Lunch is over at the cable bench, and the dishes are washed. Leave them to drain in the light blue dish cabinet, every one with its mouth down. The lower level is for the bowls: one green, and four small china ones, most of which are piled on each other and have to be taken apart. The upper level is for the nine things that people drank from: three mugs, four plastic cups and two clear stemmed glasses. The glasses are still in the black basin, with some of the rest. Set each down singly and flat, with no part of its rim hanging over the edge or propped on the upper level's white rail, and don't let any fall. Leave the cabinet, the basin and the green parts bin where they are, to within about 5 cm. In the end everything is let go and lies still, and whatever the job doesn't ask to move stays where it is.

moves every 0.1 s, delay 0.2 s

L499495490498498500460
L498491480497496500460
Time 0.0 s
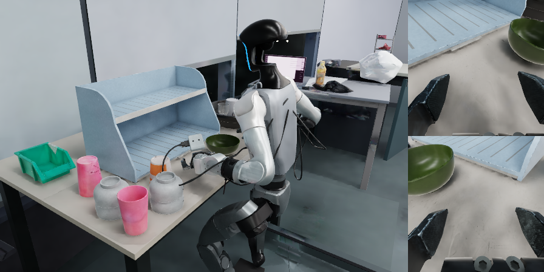C522 R538625564410540483487511599084e604592535 L493623500484533593597489521084e537597429

L496484470496494500467
L495480466495493500486
L495482473496494501495
L494481473496494501500
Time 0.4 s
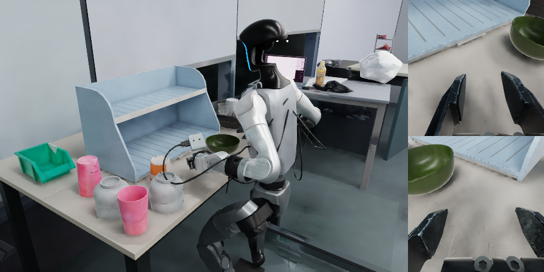C522 R538625564410540483487511599084e604592535 L493619491478539590596490528037e541592425

L493481469495493500500
L493480465494492500500
L491478465493491500500
L490478464492491500500
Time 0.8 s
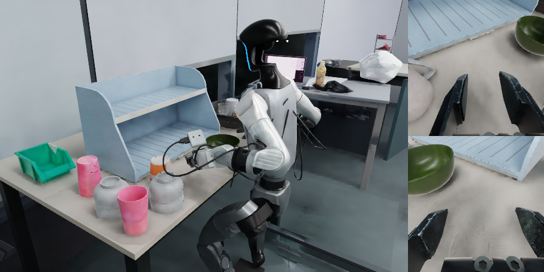C522 R538625564410540483487511599084e604592535 L492613480471544585593491536037e546584421

L491481469493492500500
L489482468493491499500
L487482465493490499500e502472493
L486482463492490498500e501470493
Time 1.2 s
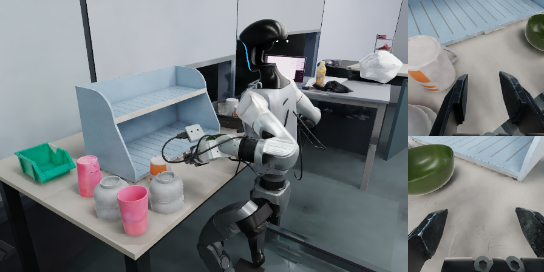C522 R538625564410540483487511599084e604592535 L490608470464551578589494545037e549577419

L481482462492489499500
L478482461492488499500
L479485460491488498500
L478486459491487498500
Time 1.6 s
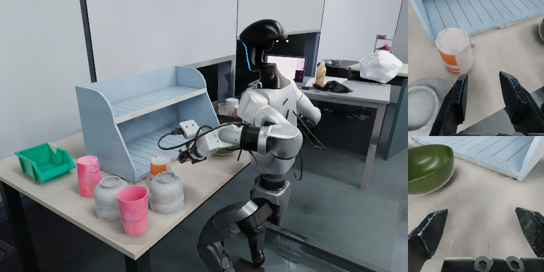C522 R538625564410540483487511599084e604592535 L486602459458559569584496554037e549568416

L476487459491487498500
L476487459492487498500
L475488458492486498500
L474489458491486498500
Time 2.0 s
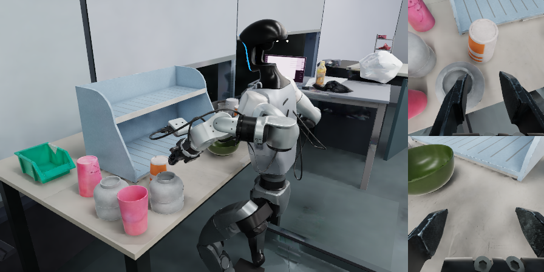C522 R538625564410540483487511599084e604592535 L479599445453569555576500565037e545561415

L474489459491486498500
L476490461492487498500
L478491464493488499500
L481491469493489499500
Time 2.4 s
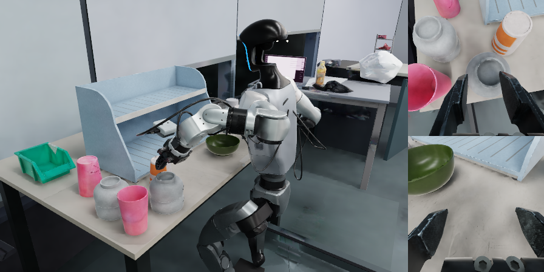C522 R538625564410540483487511599084e604592535 L471597433450576542567503574037e539557414

L484492473494491500500
L487492478495492500500
L488494481496494501500
L489496484497495501500
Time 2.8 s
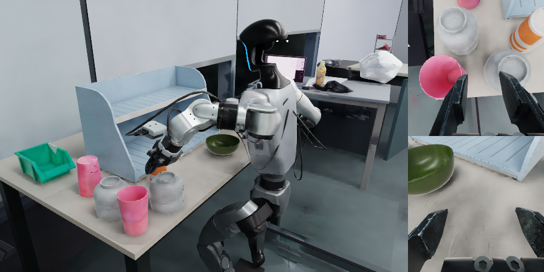C522 R538625564410540483487511599084e604592535 L467596427450579534562505579037e534555414

L490497485497495502500
L491498487498495501500
L491497488498496501500
L490497487497495501500
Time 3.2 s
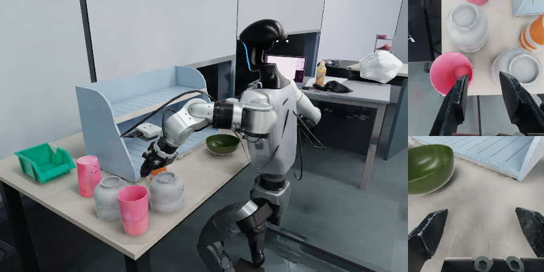C522 R538625564410540483487511599084e604592535 L465597424450581530559506581037e531554415

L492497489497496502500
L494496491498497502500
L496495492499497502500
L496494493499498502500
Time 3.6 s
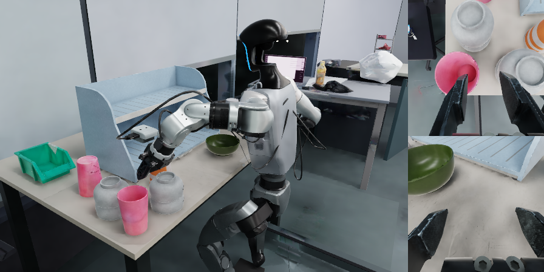C522 R538625564410540483487511599084e604592535 L463597422450582528557507582037e530554415

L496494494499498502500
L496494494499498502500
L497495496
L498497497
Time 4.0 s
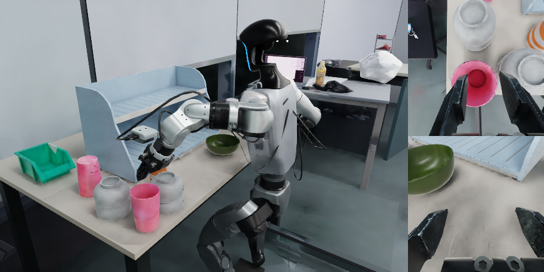C522 R538625564410540483487511599084e604592535 L463597421449582527556508582037e530554415

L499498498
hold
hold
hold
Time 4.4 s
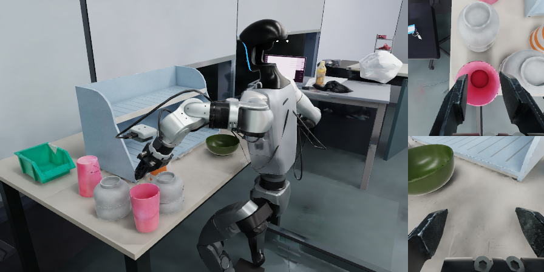C522 R538625564410540483487511599084e604592535 L462596420448581526555509583037e529554415

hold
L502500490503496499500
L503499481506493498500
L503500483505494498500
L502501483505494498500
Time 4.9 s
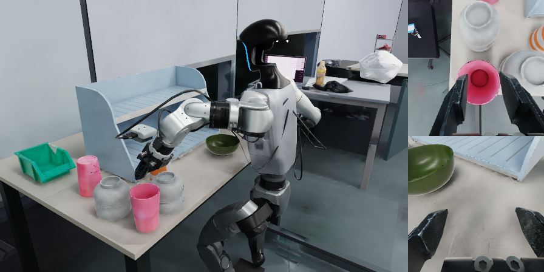C522 R538625564410540483487511599084e604592535 L462596418448581526553507584037e529554415

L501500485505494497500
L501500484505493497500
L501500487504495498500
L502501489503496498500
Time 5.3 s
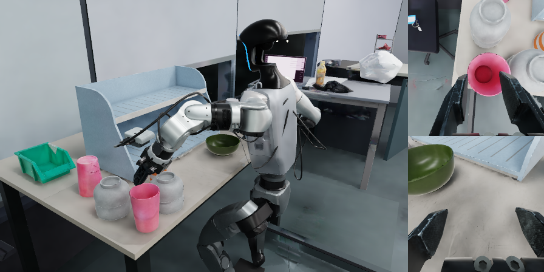C522 R538625564410540483487511599084e604592535 L463595412447581527545500589037e528553415

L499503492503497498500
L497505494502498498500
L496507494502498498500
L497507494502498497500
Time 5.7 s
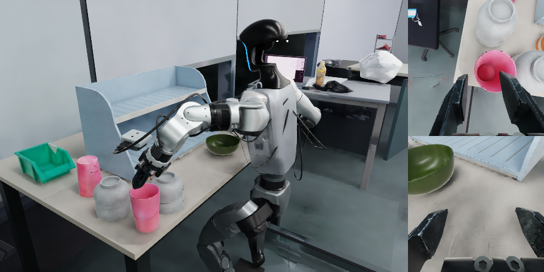C522 R538625564410540483487511599084e604592535 L462595409448580528542496591037e526553415

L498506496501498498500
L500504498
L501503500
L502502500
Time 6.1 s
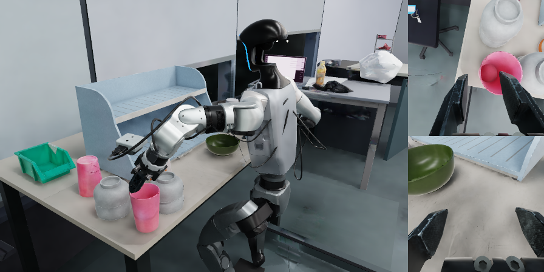C522 R538625564410540483487511599084e604592535 L461596407449581528540494591037e523553416

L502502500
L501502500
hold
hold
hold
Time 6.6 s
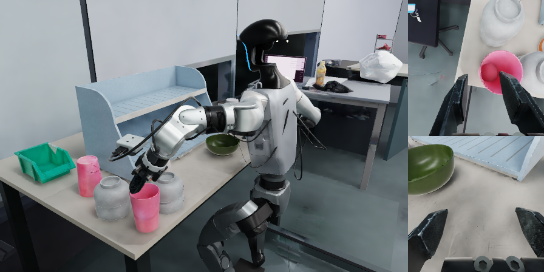C522 R538625564410540483487511599084e604592535 L461597407449581528540494592037e524554416

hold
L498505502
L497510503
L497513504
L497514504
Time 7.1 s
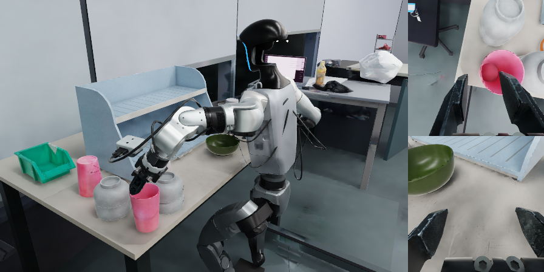C522 R538625564410540483487511599084e604592535 L461598407448581528539494592037e523554416

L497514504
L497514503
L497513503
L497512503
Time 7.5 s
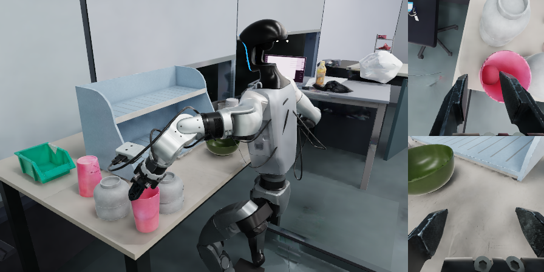C522 R538625564410540483487511599084e604592535 L460603408449581528540494592037e523556416

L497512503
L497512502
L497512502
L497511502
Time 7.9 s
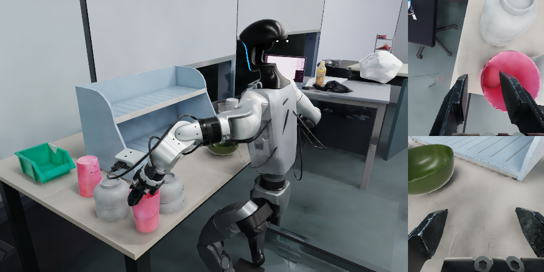C522 R538625564410540483487511599084e604592535 L459607409449581528540494592037e522558416

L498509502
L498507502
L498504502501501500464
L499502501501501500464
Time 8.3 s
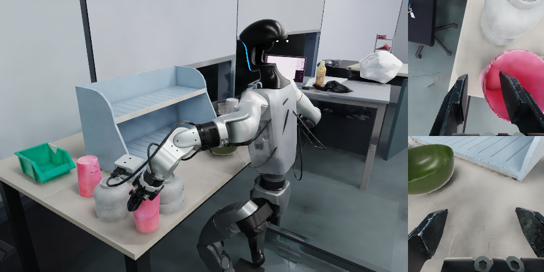C522 R538625564410540483487511599084e604592535 L458611409449581528539494592037e520560416

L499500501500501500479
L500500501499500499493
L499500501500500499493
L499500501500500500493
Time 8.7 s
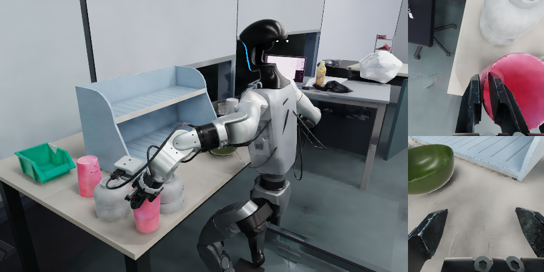C522 R538625564410540483487511599084e604592535 L458611409449581529540493591008e520560416

L500494501
L500489501
L499481501
L497476503
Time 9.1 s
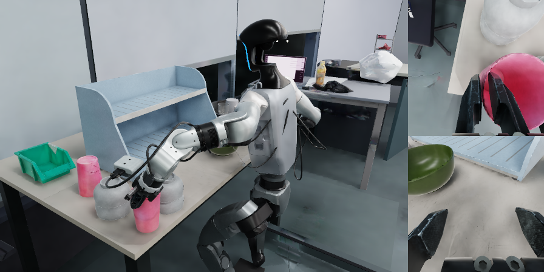C522 R538625564410540483487511599084e604592535 L458611409450582527539494592008e520559416

L497473503
L497472503
L497481502
L498490501
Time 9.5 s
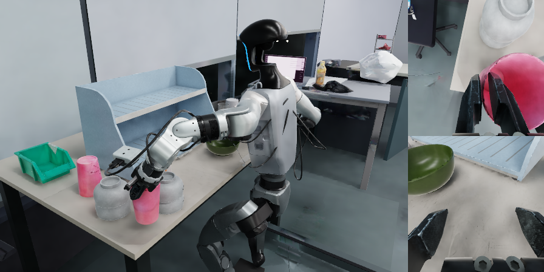C522 R538625564410540483487511599084e604592535 L458604409449582528539493592008e520557416

L499497500
hold
hold
hold
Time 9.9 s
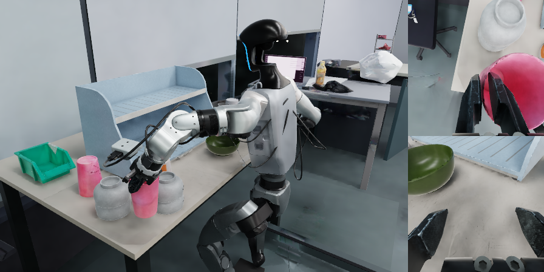C522 R538625564410540483487511599084e604592535 L458600410449581529540493591008e520555417

hold
hold
hold
hold
R497491497494500504500 L505488501505501502493
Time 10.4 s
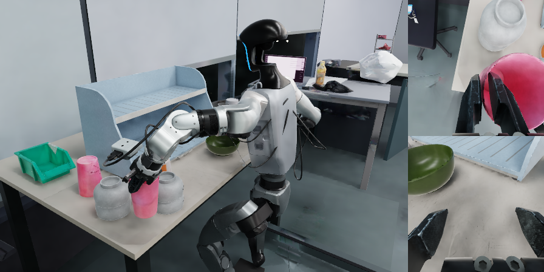C522 R538625564410540483487511599084e604592535 L458600410449581528540493591008e521555417

R494481495488499509500 L509477502511502503493
R491473493483499513500 L513464504516503505493
R491470494483499514500 L515458505519504507493
R491469493482499514500 L517462513521505507493
R491469493482499514500 L517468521521506506493
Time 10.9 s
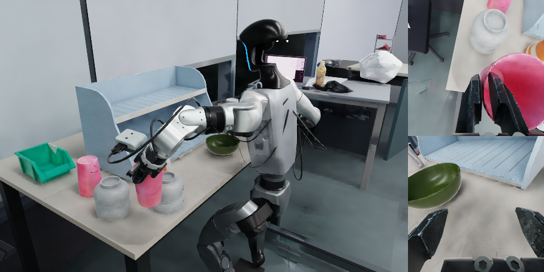C522 R536620562407529478485524596084e604592535 L461592411447574541543482589008e523554416

R491470494483498514500 L518480532521507503493
R492471494483498513500 L518487540522508502493
R494479496488499510500 L513494532516506500493
R495480496489499509500 L511499533514506500493
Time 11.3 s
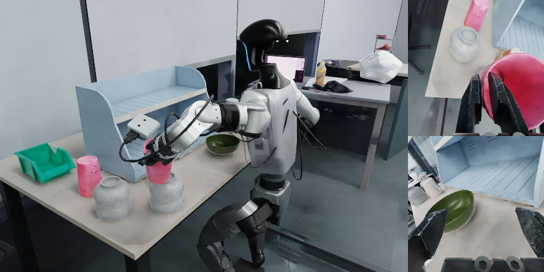C522 R533609559404507472478543588084e603593536 L468582419445556562550462578008e529555415

R494480496489499510500 L512503537514506499493
R494479495489499510500 L514504539515507499493
R495480495489499510500 L514506541514508497493
R495480496489499509500 L514508542514507497493e510511500
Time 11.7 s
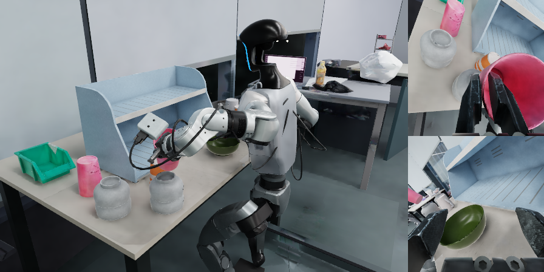C522 R532604558404495472473551582084e602594536 L471582428448546572554452569008e534559414

R494479497488499509500 L515509544515507497493
R496485497492499507500 L511505531511506498493
R496485497492499507500 L510503531510506498493
R496483497491499508500 L512505535511506497493
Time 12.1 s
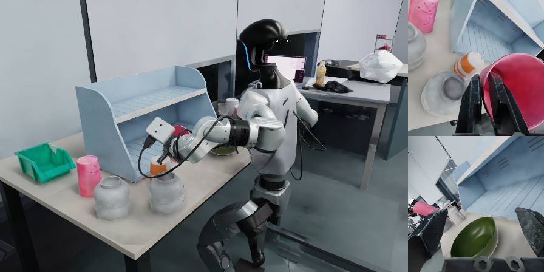C522 R530598556405482472467558574084e601595536 L476585441454535582557441557008e538564414

R495480496489499509500 L515505543514507497493
R496485497492499507500 L512504532511506497493
R496485497492499507500 L512503532510506497493
R496483497490499508500 L513504536512506496493
